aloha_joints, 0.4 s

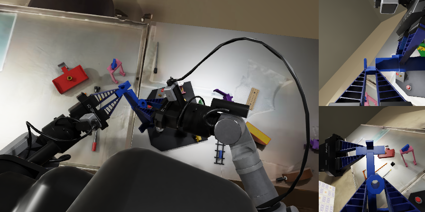R joints -26 -26 35 -99 -90 53 -123, 296 120 247, 2 96 -29, 85 -17 -51, 33. L joints 41 41 -9 -130 -13 -15 88, 295 190 287, 86 -50 -11, -47 -68 -56, 20. Camera 140 -1 973, 23 9 -97, 35 -94 0
[0.713, 0.711, -0.151, -2.276, -0.231, -0.260, 1.537, 0.19, -0.460, -0.452, 0.607, -1.737, -1.565, 0.925, -2.153, 0.32]

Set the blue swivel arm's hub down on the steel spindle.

[0.712, 0.711, -0.151, -2.276, -0.230, -0.259, 1.536, 0.00, -0.461, -0.452, 0.607, -1.735, -1.566, 0.926, -2.151, 0.00]
